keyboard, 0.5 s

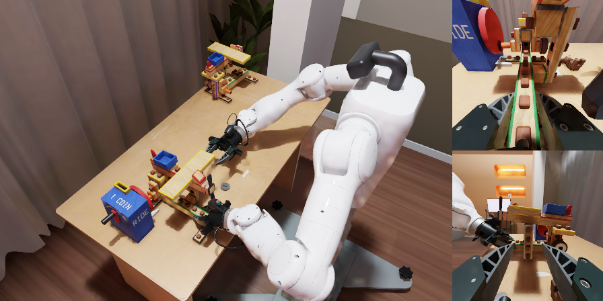R -56 911 853, -57 0 -82, -82 0 57, 49. L -99 1003 678, -72 50 49, 56 0 83, 31. Camera 1036, 0 71 70, 100 0 0

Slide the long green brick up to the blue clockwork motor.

L> a8 s12 x31
